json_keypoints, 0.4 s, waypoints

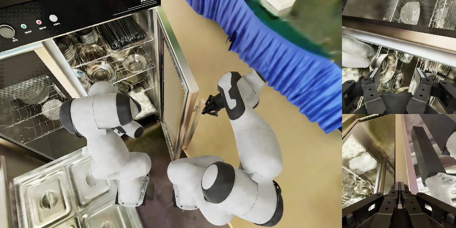R 313 -217 429, -7 56 -82, -100 -9 2, 1. L 369 358 215, 53 71 -46, 13 47 87, 61. Camera -172 -40 1259, 48 0 -88, 4 -100 2
{"right": {"points": [321.3, -284.5, 527.6, 323.9, -215.9, 428.6, 302.6, -217.9, 429.0]}, "left": {"points": [305.9, 272.8, 270.1, 374.8, 377.1, 250.0, 364.0, 339.1, 179.2]}}

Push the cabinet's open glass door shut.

{"right": {"points": [296.4, -220.1, 525.3, 285.9, -153.1, 425.9, 266.2, -157.1, 427.3]}, "left": {"points": [264.6, 311.3, 301.2, 317.9, 423.6, 277.0, 309.0, 383.4, 207.0]}}
